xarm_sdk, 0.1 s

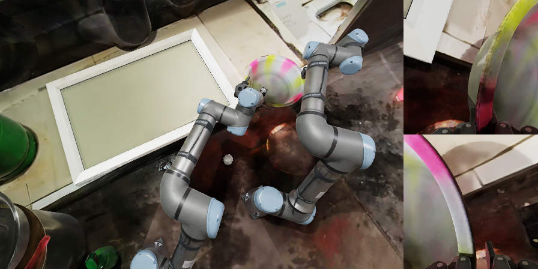R 444 -780 269, 12 34 -93, -32 -88 -36, 19. L 441 -508 270, 21 -53 -82, 31 -76 57, 16. Camera 73 1 1263, 31 -15 -94, -44 -90 0
right.set_servo_cartesian([443.5, -779.5, 269.2, -159.0, 0.1, -20.1])
right.set_gripper_position(180)
left.set_servo_cartesian([441.4, -508.4, 270.3, 145.1, 0.2, 22.3])
left.set_gripper_position(156)

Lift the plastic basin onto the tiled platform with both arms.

right.set_servo_cartesian([468.6, -778.5, 261.2, -159.0, 0.1, -20.0])
right.set_gripper_position(0)
left.set_servo_cartesian([466.2, -507.4, 263.3, 145.0, 0.2, 22.2])
left.set_gripper_position(4)
